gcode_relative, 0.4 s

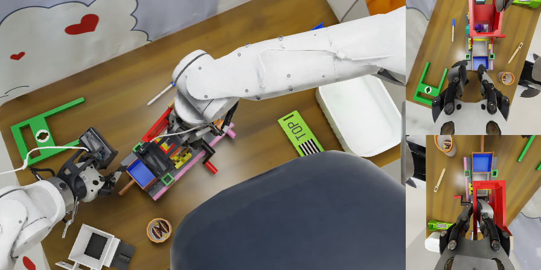R 352 4 210, -7 31 -95, 94 33 3, 7. L 364 148 198, 23 -67 -71, -94 -33 0, 22. Camera 179 25 1030, 20 -9 -98, -42 -91 0

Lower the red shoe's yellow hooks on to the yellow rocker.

T1 G91 G1 X-0.9 Y1.1 Z-1.8 A0.4 B0.3 C0.0 S0.0
T2 G91 G1 X0.0 Y0.0 Z0.0 A0.0 B0.0 C0.0 S22.5
